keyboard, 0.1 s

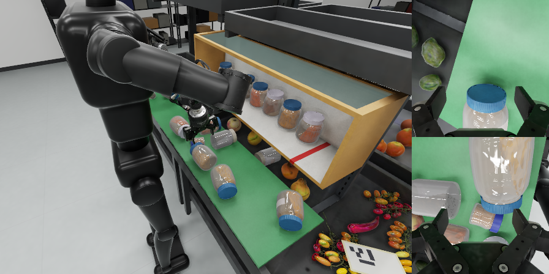R -20 572 699, 10 97 23, -88 19 -43, 86. L -187 577 1206, 23 95 21, -59 31 -74, 86. Camera 769, -1 63 78, 100 1 0

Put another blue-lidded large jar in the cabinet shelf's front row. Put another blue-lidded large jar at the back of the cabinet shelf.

R> a8 f3 s1 k1 q2 L> a8 f3 w3 i1 j2
